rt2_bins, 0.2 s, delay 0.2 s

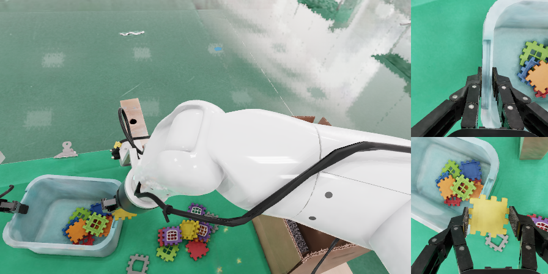R 494 20 176, 32 28 -91, 16 -96 -24, 54. L 566 282 108, 28 -14 -95, -26 -96 7, 13. Camera 222 -55 745, 60 -22 -77, -23 -97 10

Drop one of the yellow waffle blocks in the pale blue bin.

0 128 147 122 138 127 132 150 128 128 128 128 128 128 247
